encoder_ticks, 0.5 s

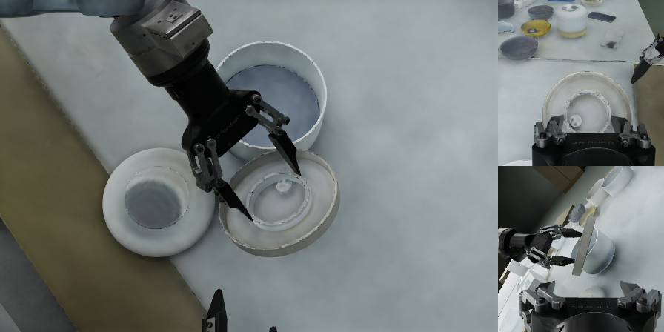R joints -115 39 33 124 75 -10 -20, 264 -125 162, 59 73 -35, 26 -58 -77, 95. L joints 37 -53 10 -109 -8 36 55, 365 -45 154, 5 -75 -66, -100 -6 -1, 70. Camera 197 -210 958, 20 24 -95, 77 -63 0
743,2490,2426,3455,2906,1931,1817,95,2469,1449,2163,806,1957,2452,2672,70

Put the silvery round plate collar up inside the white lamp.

939,2488,2236,3352,2547,2000,1741,104,2338,1499,2187,955,1965,2360,2813,55
